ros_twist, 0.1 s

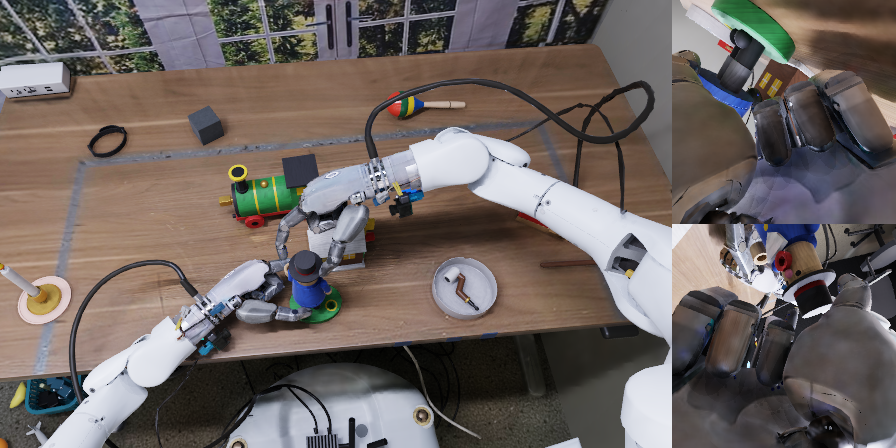R 386 -3 183, -59 40 -70, -58 -82 1, 55, tips -51 -137 228, -48 -205 229, -17 -148 123, 4 -150 118, 19 -160 112. L 384 3 53, -26 -87 -42, 96 -30 1, 54, tips -74 129 225, -76 197 225, -34 144 125, -13 145 122, 3 153 113. Camera 44 12 879, 50 -9 -86, -17 -98 0

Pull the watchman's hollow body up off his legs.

right_twist: {linear: {x: 0.003, y: -0.004, z: -0.001}, angular: {x: 0.00, y: 0.00, z: 0.00}}
right_gripper: {position: 0.057}
right_thumb: {thumb_x: 0.000, thumb_y: 0.000, thumb_z: 0.000}
right_index: {index_x: 0.000, index_y: 0.000, index_z: 0.000}
right_middle: {middle_x: 0.000, middle_y: 0.000, middle_z: 0.000}
right_ring: {ring_x: 0.000, ring_y: 0.000, ring_z: 0.000}
right_little: {little_x: 0.000, little_y: 0.000, little_z: 0.000}
left_twist: {linear: {x: 0.003, y: -0.003, z: -0.002}, angular: {x: 0.00, y: 0.00, z: 0.00}}
left_gripper: {position: 0.011}
left_thumb: {thumb_x: 0.000, thumb_y: 0.000, thumb_z: 0.000}
left_index: {index_x: 0.000, index_y: 0.000, index_z: 0.000}
left_middle: {middle_x: 0.000, middle_y: 0.000, middle_z: 0.000}
left_ring: {ring_x: 0.000, ring_y: 0.000, ring_z: 0.000}
left_little: {little_x: 0.000, little_y: 0.000, little_z: 0.000}
